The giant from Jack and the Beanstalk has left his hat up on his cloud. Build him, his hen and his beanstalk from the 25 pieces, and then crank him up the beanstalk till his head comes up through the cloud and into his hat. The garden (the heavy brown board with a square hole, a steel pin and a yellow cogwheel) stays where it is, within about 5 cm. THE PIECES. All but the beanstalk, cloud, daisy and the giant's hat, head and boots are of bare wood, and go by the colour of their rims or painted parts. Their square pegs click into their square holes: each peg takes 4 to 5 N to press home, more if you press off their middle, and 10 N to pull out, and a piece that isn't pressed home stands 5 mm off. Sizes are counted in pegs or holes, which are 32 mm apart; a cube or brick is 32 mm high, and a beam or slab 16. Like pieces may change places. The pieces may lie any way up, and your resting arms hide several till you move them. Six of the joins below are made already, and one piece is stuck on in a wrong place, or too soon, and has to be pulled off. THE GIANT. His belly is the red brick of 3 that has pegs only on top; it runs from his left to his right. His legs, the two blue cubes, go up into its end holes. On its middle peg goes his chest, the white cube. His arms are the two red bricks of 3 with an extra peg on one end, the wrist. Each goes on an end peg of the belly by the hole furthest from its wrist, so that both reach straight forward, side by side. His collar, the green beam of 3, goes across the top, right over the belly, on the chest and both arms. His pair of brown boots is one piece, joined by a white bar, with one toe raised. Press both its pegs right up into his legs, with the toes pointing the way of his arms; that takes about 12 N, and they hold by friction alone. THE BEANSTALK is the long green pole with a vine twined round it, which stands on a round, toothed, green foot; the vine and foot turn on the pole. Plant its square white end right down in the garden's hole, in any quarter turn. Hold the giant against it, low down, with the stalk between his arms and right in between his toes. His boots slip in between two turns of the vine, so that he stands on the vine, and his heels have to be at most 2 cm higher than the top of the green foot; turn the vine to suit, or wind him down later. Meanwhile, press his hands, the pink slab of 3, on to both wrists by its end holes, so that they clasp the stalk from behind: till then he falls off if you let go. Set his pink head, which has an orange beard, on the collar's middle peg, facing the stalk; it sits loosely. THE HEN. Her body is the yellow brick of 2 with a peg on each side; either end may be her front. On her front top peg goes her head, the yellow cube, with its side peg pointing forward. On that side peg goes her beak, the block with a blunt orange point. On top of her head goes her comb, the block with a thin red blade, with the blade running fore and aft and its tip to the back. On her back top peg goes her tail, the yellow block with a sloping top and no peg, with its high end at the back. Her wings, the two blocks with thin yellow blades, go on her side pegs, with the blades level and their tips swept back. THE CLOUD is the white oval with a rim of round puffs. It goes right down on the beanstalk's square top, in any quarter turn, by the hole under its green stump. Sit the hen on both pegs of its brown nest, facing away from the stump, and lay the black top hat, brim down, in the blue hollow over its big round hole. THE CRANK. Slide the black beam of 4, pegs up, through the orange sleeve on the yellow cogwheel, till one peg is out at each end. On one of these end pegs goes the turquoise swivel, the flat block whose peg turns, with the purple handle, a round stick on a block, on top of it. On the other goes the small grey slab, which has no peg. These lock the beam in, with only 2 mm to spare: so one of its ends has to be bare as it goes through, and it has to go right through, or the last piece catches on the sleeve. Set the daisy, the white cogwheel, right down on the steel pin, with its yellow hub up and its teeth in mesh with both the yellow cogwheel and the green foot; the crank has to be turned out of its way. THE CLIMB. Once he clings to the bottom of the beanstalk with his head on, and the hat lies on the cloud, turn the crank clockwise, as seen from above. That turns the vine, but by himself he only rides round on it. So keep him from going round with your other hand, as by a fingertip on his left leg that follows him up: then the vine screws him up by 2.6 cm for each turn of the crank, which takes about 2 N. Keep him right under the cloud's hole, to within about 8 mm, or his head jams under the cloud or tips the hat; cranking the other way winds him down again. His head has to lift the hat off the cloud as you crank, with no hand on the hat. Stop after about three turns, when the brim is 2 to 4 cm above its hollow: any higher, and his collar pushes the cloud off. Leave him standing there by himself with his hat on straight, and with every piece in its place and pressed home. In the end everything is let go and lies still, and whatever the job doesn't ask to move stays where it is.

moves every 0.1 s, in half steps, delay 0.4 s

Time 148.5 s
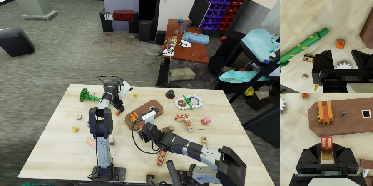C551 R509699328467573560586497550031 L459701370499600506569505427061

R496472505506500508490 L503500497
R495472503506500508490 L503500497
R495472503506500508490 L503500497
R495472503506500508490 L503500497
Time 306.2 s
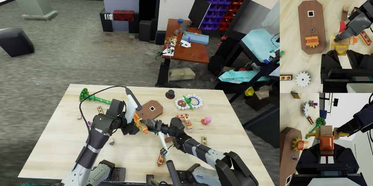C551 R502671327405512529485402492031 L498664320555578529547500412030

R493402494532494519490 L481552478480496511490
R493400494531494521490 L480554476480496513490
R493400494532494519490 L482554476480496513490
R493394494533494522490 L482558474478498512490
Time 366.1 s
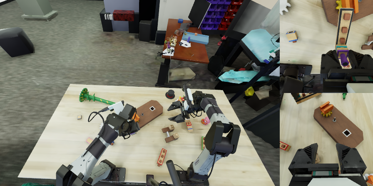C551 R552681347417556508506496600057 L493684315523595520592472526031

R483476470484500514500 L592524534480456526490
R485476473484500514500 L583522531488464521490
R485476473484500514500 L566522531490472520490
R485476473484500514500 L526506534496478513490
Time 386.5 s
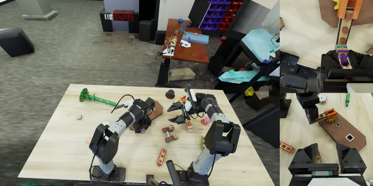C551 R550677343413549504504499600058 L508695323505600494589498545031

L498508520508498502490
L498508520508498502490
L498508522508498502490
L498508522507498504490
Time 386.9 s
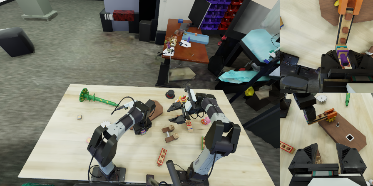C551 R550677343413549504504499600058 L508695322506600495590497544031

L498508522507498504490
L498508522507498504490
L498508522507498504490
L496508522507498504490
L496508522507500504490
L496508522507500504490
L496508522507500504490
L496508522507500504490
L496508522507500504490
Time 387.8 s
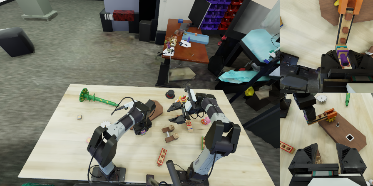C551 R550677343413549504504499600058 L508695321506600496590497544031

L496508522507500504490
L498506522508500502490
L498506520506500502490
L500506516
L503506513
L503506513
L503506513
L503506513
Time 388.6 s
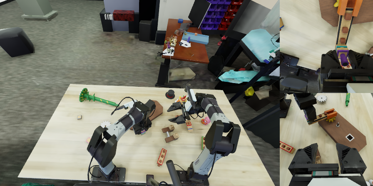C551 R550677343413549504504499600058 L508695322505600497590497544031

L503506513
L503506513
L503506513
L503506511
L501506511
L500504508
L500502506
L501502504
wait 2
L498500499500502500490
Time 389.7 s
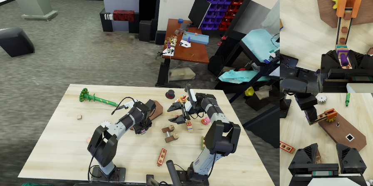C551 R550677343413549504504499600058 L508696323505600499590496544031

L494500498500506500490
L490498497500508500490
L488498497501510498490
L490496499501508498490
L492494500
L496492501
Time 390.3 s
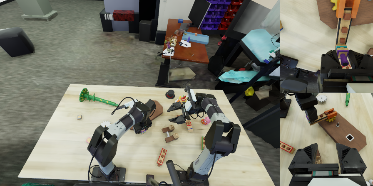C551 R550677343413549504504499600058 L508696324504600499590496543031

L496492501
L496492501
L496492501
L496492501
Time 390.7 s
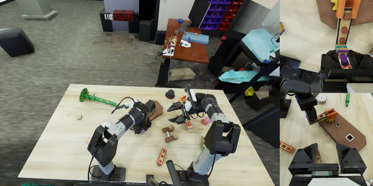C551 R550677343413549504504499600058 L507697323504600498591497540031

L496492501
L498492501
L499492502
L501494502
L502494501
L502494501
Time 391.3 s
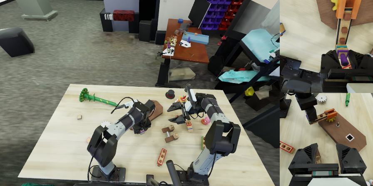C551 R550677343413549504504499600058 L507697323504600498592497539031

L502494501
L502494501
L502494501
L502494501
L502494501
L502496501
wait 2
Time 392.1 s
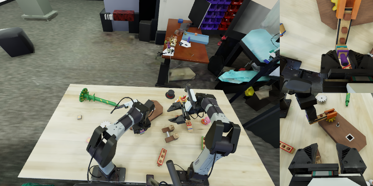C551 R550677343413549504504499600058 L506696323504600499592497539031

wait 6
L500498500
L499498502
L496498505500502500490
L493498509498504499490
L490498512
L489500516500506500490
L488500521
L486500527
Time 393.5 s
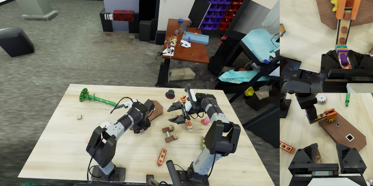C551 R550677343413549504504499600058 L506696324505600499592496539031

L488500530
L486502536
L487504540505500504490
L484506543505500505490
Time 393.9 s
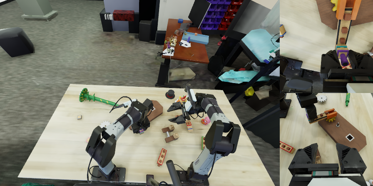C551 R550677343413549504504499600058 L506696323506600497593495537031

L486506544507498506490
L486508550509498507490
L484508556510496507490
L483508562510496507490
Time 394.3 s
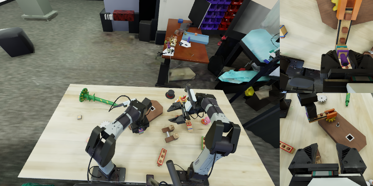C551 R550677343413549504504499600058 L505695323507600494593495536031

L483510562513494506490
L482510565515494506490
L479510573517494507490
L476510576517494507490
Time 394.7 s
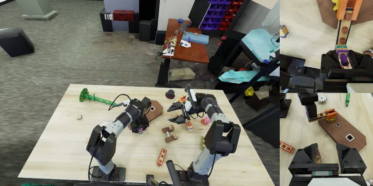C551 R550677343413549504504499600058 L504694323507599492594496535031

L478510579517494507490
L476510585519492507490
L477510591521490508490
L475510595523490508490
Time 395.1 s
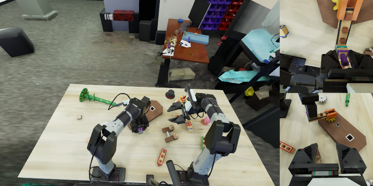C551 R550677343413549504504499600058 L504694323508599489594496534031

L475510597525490507490
L473510603527490508490
L500500500500500500490
L500500500
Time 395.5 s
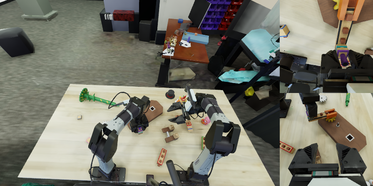C551 R550677343413549504504499600058 L503694323508599486594497533031

L499500504
L500502508
L498500506
L499500502500500500490
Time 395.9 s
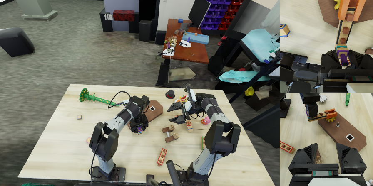C551 R550677343413549504504499600058 L503694323508598484595498533031

L500500500
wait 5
L501500498
L501500496
L502500492
L505500491
L503500490
L502500492
L500500494
L500500492
L500500492
L502500492
L500500492
L500500492
L500500492
L500500492
L500500492
L500500492
L500500494
L500500494
L500500494
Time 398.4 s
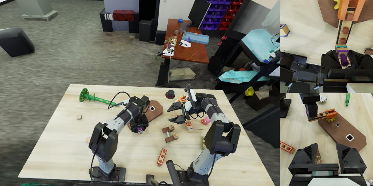C551 R550677343413549504504499600058 L503694323508599485594497533031

L500500494
L500500494
L498500493
L498500493
L498500493
L498500493
L498500493
L497500495
L497500495
L497500495
L497502495
L499502496502500501490
L499504502508500500490
L500506508512502501490
L502508515514502502490
L503510511513502499490
L504510507513502499490
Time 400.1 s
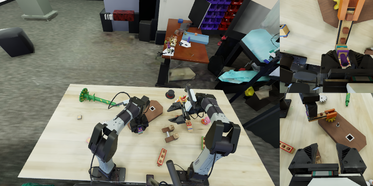C551 R550677343413549504504499600058 L503694323508599486594497533031

L505510505511502499490
L503508503507500498490
L505506504
L505504504
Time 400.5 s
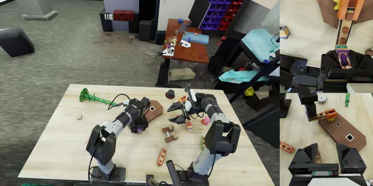C551 R550677343413549504504499600058 L503695322507599491595496532031

L505504504
L505504504
L505504504
L503504503
